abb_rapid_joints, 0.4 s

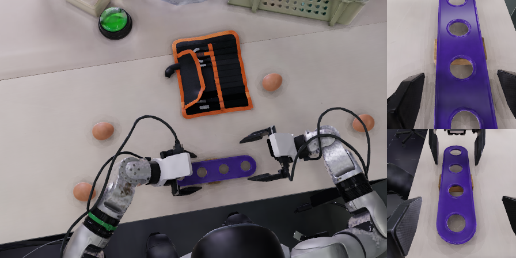R joints -13 -51 14 -2 31 3 77, 226 -102 65, 0 92 -38, 100 0 -1, 81. L joints -26 46 -30 -19 -17 27 -59, 225 18 27, -3 -81 -58, -100 2 1, 71. Camera 68 50 933, 28 -5 -96, -17 -99 0
T_ROB_R: MoveAbsJ [-12.6,-51.4,13.5,-1.7,31.0,2.9,77.1], vmax, fine, tool0;
T_ROB_R: g_MoveTo 80.9;
T_ROB_L: MoveAbsJ [-26.5,46.2,-30.2,-18.5,-17.4,27.4,-59.2], vmax, fine, tool0;
T_ROB_L: g_MoveTo 70.8;

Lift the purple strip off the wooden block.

T_ROB_R: MoveAbsJ [-12.6,-51.7,14.9,-1.1,31.9,1.9,76.3], vmax, fine, tool0;
T_ROB_L: MoveAbsJ [-26.1,45.6,-31.2,-17.0,-16.2,25.1,-59.1], vmax, fine, tool0;
T_ROB_L: g_MoveTo 53.0;
